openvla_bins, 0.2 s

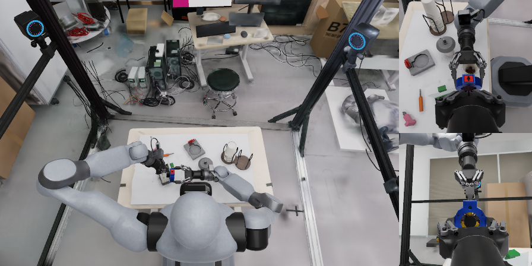R -162 241 1343, -98 -3 -21, -9 -84 54, 76. L -172 220 1312, 39 46 80, 10 84 -53, 0. Camera 1459, 0 -54 -84

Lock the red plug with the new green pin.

128 128 128 128 128 128 100 128 128 128 128 128 128 0
